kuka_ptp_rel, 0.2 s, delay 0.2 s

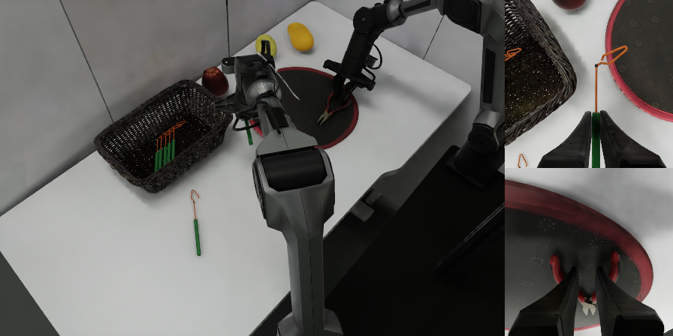R joints -3 118 -70 23 53 66, 354 -263 22, -5 34 -94, -99 -11 2, 17. L joints -33 118 -100 3 55 4, 422 29 137, 31 -21 -93, -57 -82 -1, 7. Camera -14 451 839, 38 -39 -84, -71 -71 1

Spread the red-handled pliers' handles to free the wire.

R: PTP_REL {A1 0.06, A2 -0.29, A3 0.41, A4 -0.07, A5 -0.43, A6 0.12}
R: GRIP(49.5)
L: PTP_REL {A1 3.88, A2 2.13, A3 -3.62, A4 -2.71, A5 0.83, A6 6.71}
L: GRIP(0.0)
